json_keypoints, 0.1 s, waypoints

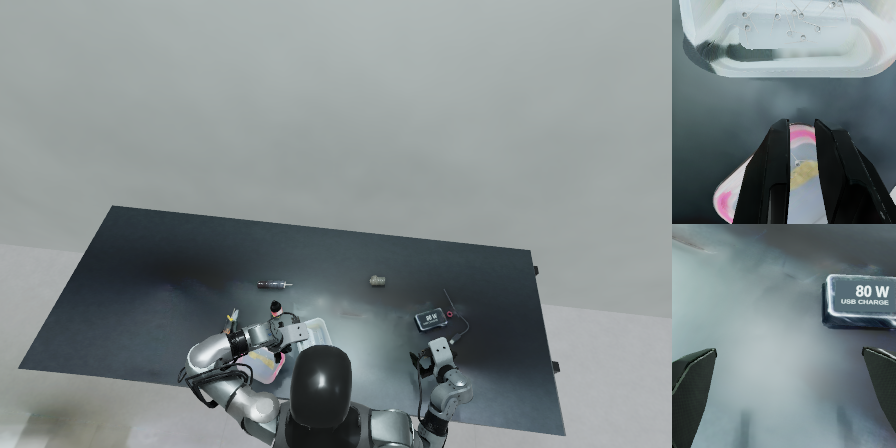R 238 -275 107, 72 32 -62, 40 -92 -2, 82. L 225 131 72, 9 -26 -96, -94 -34 0, 14. Camera -98 -9 1217, 57 2 -82, 7 -100 2
{"right": {"points": [152.4, -313.7, 181.2, 218.1, -228.0, 108.1, 258.8, -321.3, 106.3]}, "left": {"points": [214.4, 161.8, 187.4, 209.3, 124.9, 72.1, 241.2, 136.6, 72.0]}}

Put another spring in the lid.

{"right": {"points": [152.4, -313.7, 181.3, 218.2, -228.1, 108.2, 258.8, -321.4, 106.5]}, "left": {"points": [226.7, 104.0, 194.2, 222.3, 63.6, 80.0, 254.2, 75.9, 79.6]}}
